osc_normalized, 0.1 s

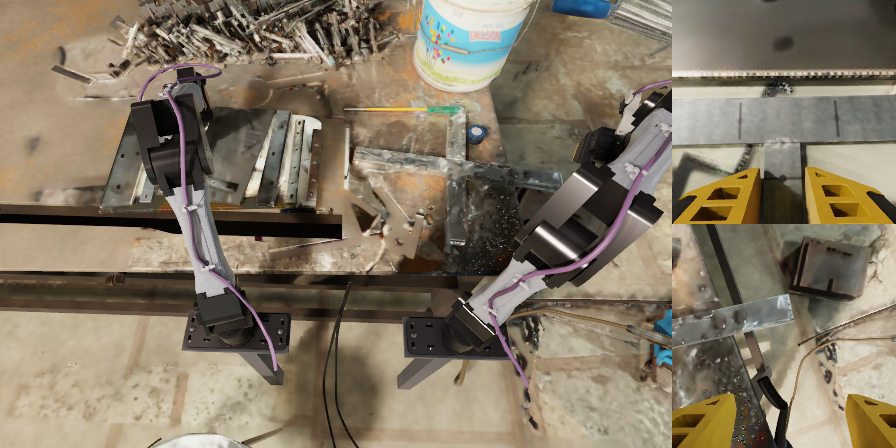R 297 -479 181, 44 -16 -88, -34 -94 0, 56. L 426 441 4, 0 61 -79, 100 1 0, 20. Camera -197 25 803, 48 0 -88, 3 -100 1

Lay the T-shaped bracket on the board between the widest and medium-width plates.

[0.000, 0.000, 0.000, 0.000, 0.000, 0.000, -0.22, 0.000, 0.000, 0.000, 0.000, 0.000, 0.000, 1.00]
